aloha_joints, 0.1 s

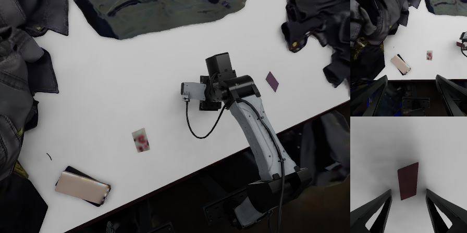R joints -4 134 108 -64 0 -73, 448 -203 13, 0 0 -100, 93 -36 0, 69. L joints 13 77 99 -84 6 10, 275 219 308, 48 1 -88, 3 -100 0, 98. Camera 493 36 701, -12 -16 -98, -32 -93 19
[0.234, 1.342, 1.721, -1.458, 0.101, 0.178, 1.00, -0.074, 2.336, 1.884, -1.122, 0.002, -1.279, 0.70]

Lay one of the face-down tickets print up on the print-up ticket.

[0.234, 1.342, 1.721, -1.458, 0.101, 0.178, 1.00, -0.068, 2.336, 1.868, -1.106, 0.004, -1.274, 0.61]
